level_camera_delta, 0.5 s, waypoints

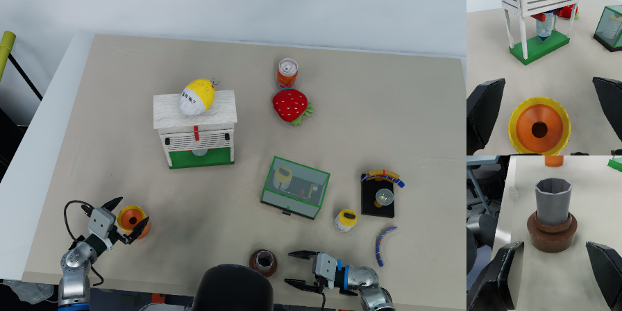R 146 1006 185, -92 31 22, 23 0 97, 61. L -236 932 306, 55 29 78, 82 -2 -57, 81. Camera 1058, 1 90 44, 100 -1 0

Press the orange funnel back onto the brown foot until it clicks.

R500499500499501501501 L447560455496517505501
